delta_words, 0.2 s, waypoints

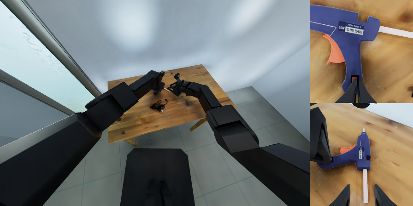R 109 521 441, -68 52 52, 61 1 79, 29. L 16 547 428, 10 98 17, 87 0 -49, 2. Base. Camera 585, 0 86 51, 100 0 0

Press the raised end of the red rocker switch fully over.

R right 0 tipaway 0 open 1 L left 6 down 22 near 11 tipnear 2 tipleft 1 open 2 B500500500
